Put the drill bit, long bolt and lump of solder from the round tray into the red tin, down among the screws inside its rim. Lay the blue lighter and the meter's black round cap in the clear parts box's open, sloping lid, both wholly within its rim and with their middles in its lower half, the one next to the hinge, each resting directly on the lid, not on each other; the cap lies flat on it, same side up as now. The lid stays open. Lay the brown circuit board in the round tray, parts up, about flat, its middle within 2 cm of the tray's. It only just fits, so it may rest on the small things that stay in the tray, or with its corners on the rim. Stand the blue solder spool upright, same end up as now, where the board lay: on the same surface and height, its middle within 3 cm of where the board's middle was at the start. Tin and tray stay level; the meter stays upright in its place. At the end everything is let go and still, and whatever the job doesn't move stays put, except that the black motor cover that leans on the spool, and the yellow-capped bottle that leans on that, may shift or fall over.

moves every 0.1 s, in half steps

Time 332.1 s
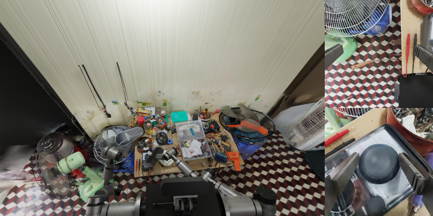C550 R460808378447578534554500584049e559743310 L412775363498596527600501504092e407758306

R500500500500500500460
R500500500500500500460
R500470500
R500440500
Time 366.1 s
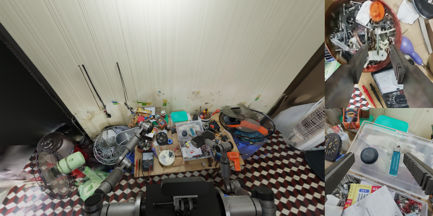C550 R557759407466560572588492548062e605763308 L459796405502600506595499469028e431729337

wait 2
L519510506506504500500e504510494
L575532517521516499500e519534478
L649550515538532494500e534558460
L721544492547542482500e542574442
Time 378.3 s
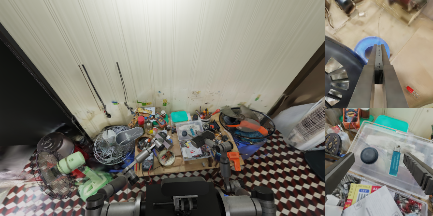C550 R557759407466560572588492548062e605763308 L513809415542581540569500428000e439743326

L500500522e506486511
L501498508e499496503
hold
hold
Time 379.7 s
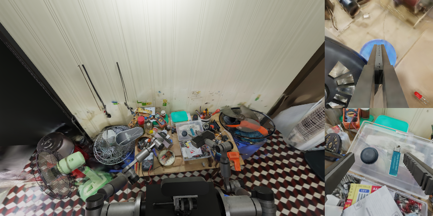C550 R557759407466560572588492548062e605763308 L513810417542581541570500429000e440742327

L500504500
L500504500
L500504500
L500506500
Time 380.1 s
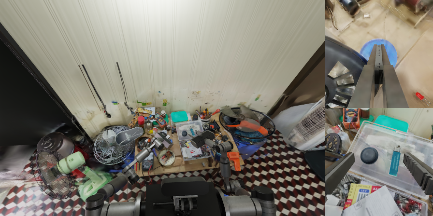C550 R557759407466560572588492548062e605763308 L513811417542581542570500429000e440742327

L500506500
L500504500
L500504500
L500504500
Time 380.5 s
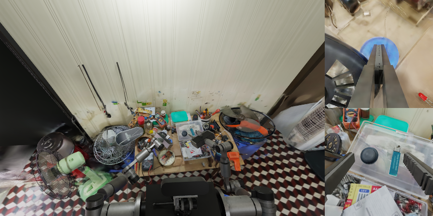C550 R557759407466560572588492548062e605763308 L512812417542581542570500429000e440742327

L500504500
L500506500
L500506500
L500504500
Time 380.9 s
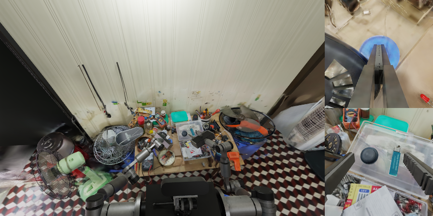C550 R557759407466560572588492548062e605763308 L513812417542580542570500429000e440742327

L500504500
L500500500
L500500500
hold
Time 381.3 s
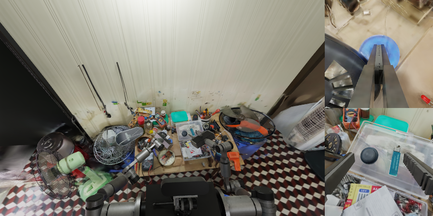C550 R557759407466560572588492548062e605763308 L513813418542580542570501429000e440741327

hold
L508502504
L518500508
L519498510
L517498506
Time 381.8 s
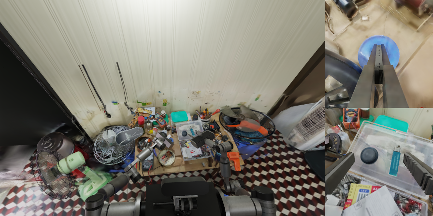C550 R557759407466560572588492548062e605763308 L516813419542580542570501429000e444738328

L517498506
L515500505
L513500506
L508500504
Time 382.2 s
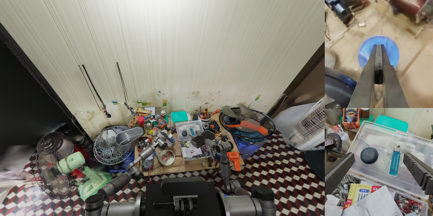C550 R557759407466560572588492548062e605763308 L518813421542580542570501429000e447735330

L503488501
L502478499
L502482499500500500540
L498490501500500500540
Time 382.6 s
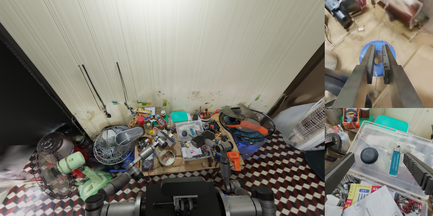C550 R557759407466560572588492548062e605763308 L519809420542580542570500429016e447735330

L498492501500500500540
L497492499500500500540
L497492499500500500536
L498492501500500500523
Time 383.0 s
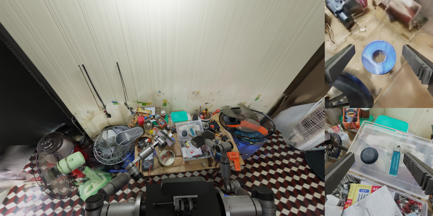C550 R557759407466560572588492548062e605763308 L518808420542581541570500428066e446736330

L500494500500500500510
hold
hold
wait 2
L504512500500494500500
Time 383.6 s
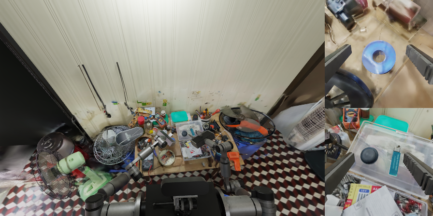C550 R557759407466560572588492548062e605763308 L518808420542581542571500429071e446736329

L506524500500490500500
L507520497500492500500
L504512499
L502508499
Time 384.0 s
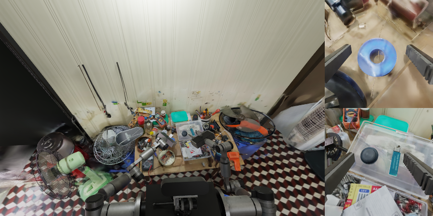C550 R557759407466560572588492548062e605763308 L519811420540581544574500433071e448736328

L500510500
L500510500
L500508500
L500508500
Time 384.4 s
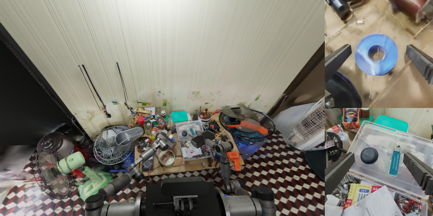C550 R557759407466560572588492548062e605763308 L519814420540581544574500433071e449736328

L500504500502500499460
L500500500500500500460
L502500499500502500460
L500500500500502500460
